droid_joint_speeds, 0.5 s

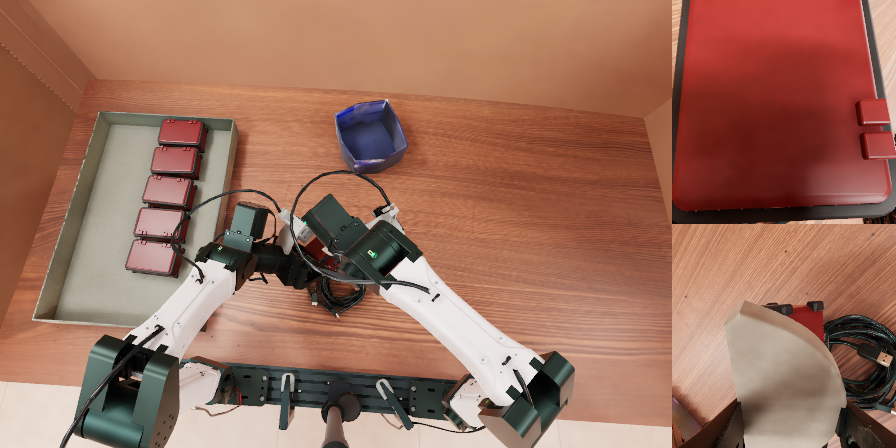R joints 49 96 88 -65 13 97, 275 1 195, 36 7 -93, -72 -62 -32, 45. L joints -13 83 41 -23 49 9, 256 65 109, 11 -79 -60, -58 -54 61, 72. Camera 74 20 893, 33 1 -94, 7 -100 1

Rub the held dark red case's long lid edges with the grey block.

[0.00, -0.01, -0.01, 0.01, -0.01, 0.01, 1.00, -0.01, -0.01, -0.01, 0.01, 0.00, -0.01, 0.66]
